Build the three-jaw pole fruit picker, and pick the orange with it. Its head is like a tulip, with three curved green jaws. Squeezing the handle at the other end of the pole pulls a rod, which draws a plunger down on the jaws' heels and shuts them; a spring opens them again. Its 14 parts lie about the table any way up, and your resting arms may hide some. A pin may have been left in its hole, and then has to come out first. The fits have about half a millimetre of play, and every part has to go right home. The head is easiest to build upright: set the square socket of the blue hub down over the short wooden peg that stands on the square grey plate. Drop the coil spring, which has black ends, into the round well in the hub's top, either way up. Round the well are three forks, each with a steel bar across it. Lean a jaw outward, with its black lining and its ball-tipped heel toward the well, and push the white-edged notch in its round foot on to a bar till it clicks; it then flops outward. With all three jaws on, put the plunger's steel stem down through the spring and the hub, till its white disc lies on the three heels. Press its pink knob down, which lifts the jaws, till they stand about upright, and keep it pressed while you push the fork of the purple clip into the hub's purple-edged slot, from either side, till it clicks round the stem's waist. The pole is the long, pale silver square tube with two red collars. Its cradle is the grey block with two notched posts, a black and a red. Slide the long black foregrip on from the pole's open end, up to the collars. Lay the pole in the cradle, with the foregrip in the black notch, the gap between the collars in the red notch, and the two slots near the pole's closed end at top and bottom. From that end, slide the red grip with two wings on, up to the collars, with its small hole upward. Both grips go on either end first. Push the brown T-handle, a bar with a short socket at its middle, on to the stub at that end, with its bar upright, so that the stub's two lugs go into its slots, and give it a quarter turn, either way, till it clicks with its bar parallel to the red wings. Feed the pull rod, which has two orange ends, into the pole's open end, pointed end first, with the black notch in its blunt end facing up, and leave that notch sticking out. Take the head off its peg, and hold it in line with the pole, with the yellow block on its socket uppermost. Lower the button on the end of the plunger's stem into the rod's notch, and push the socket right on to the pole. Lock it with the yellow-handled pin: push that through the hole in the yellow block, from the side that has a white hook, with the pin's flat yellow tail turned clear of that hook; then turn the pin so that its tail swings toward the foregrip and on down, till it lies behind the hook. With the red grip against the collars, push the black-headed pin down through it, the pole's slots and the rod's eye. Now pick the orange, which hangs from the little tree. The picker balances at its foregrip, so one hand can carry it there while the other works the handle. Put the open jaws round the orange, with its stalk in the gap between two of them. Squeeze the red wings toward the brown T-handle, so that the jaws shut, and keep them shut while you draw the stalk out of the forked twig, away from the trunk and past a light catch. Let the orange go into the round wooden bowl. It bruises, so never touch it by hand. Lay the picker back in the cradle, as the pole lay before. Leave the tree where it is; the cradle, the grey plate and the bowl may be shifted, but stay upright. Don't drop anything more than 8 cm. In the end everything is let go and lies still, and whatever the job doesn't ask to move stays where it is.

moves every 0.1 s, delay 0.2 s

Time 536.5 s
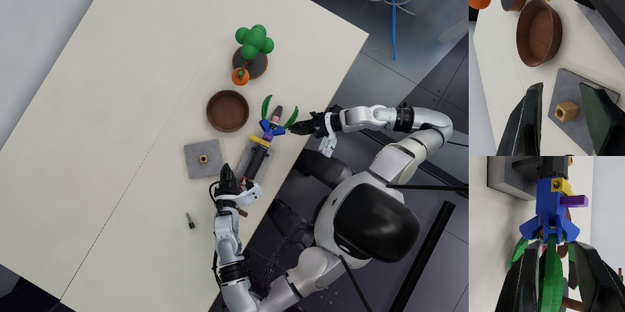C588 R541749279412547488452415522026e626723280 L498750251503560580537574443026e508706172

L478499478504482486500
L479500478505482486500
L479500477505481486500
L479501476504481486500
Re500505497 L480503476504481486500
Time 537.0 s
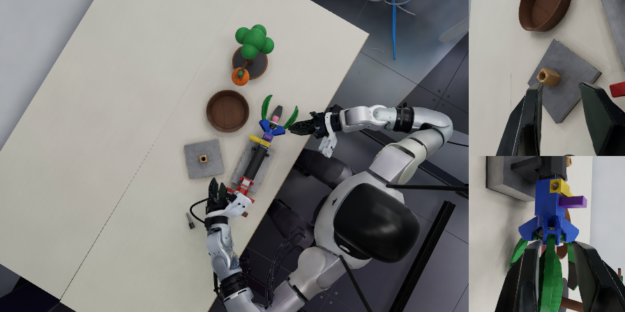C588 R541749279412546487452415522026e626723280 L492751243496557582566564459026e512703167

Re500505496 L481505475503481486500
L481508473503481485500
L481508472503481485500
L482510471503481485500
L482510470502481486500
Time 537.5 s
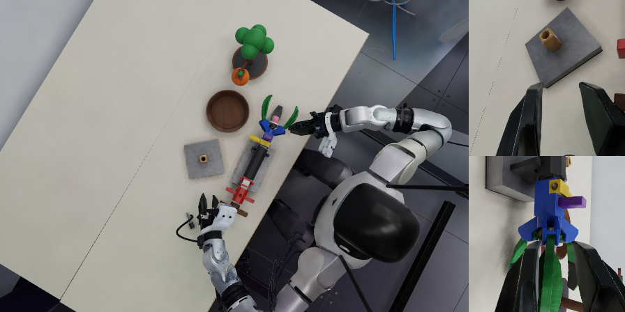C588 R541749279412546487452415523026e626724279 L485753233487555582587547483026e514702164

L483511470502481486500
L483512469502481486500
L484513468502481486500
L484514467502481486500
L486515468502482487500
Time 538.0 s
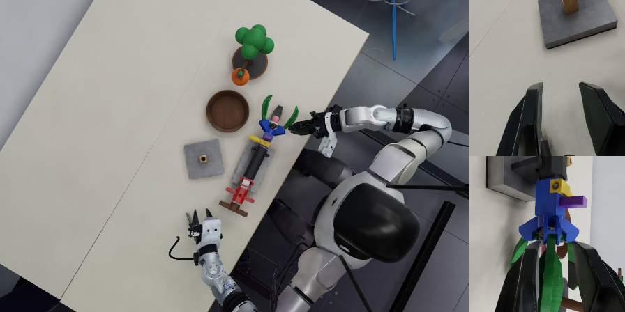C588 R541749279412546487452415522026e626724279 L480757223479557580596525508026e516702163

L488514471501484489500
L490512476501487491500
L492511479500489493500
L494511481499491494500
L496509482498492495500
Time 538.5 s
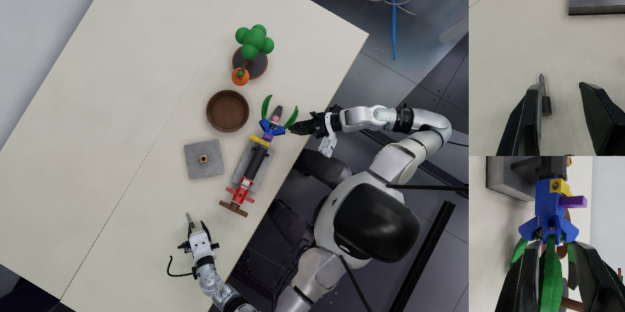C588 R541749279412546487452415522026e626725279 L475762214472558577595507530026e516703162

L496508484498494496500
L497508485498494497500
L496508485498494498500
L497508485498495497500
Re500505497 L496506486499495498500
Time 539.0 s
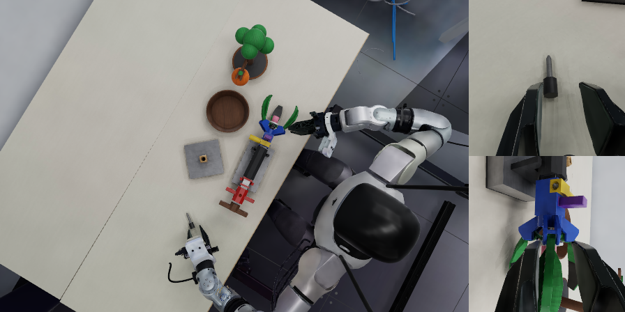C588 R541749279412546487452415522026e626725279 L474765210470559575593500537026e517704162

Re500505497 L497504488498496499500
L498503491498497499500
L498502492
L498502492
L498502493
